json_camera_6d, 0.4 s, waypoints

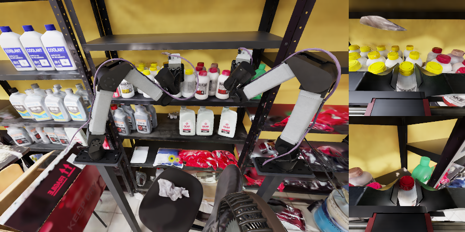R 363 -222 775, 61 -59 52, 78 35 -52, 47. L 4 -251 836, 3 -80 60, 100 -1 -6, 46. Camera 443, -3 -81 -59
{"right": {"position": [0.363, -0.222, 0.775], "rotation": [-0.119, -0.725, -0.679, 0.780, 0.354, -0.515], "gripper": 0.047}, "left": {"position": [0.004, -0.251, 0.836], "rotation": [-0.050, -0.596, -0.801, 0.998, -0.007, -0.058], "gripper": 0.046}}

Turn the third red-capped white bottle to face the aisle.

{"right": {"position": [0.356, -0.215, 0.779], "rotation": [-0.122, -0.715, -0.688, 0.798, 0.341, -0.496], "gripper": 0.028}, "left": {"position": [0.001, -0.244, 0.844], "rotation": [-0.061, -0.589, -0.806, 0.998, -0.008, -0.070], "gripper": 0.028}}
